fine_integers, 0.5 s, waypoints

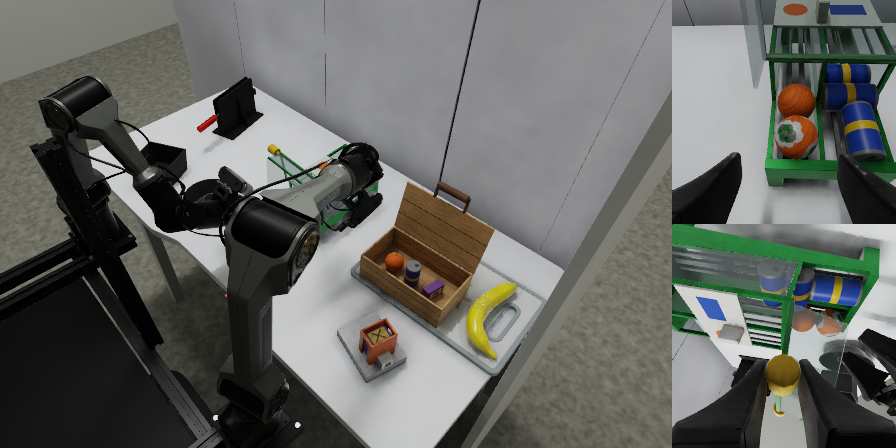R 359 -76 191, 23 60 -76, -96 3 -27, 21. L 274 53 90, 85 -2 -53, -2 -100 1, 68. Camera -122 -603 836, 48 49 -73, 72 -70 0
35888,-7552,19134,-17997,16868,3390,2060,27382,5286,8959,27304,-183,15226,6809

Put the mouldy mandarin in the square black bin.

35882,-7553,19135,-18004,16858,3387,1824,27348,4683,9212,27168,-395,15302,6810
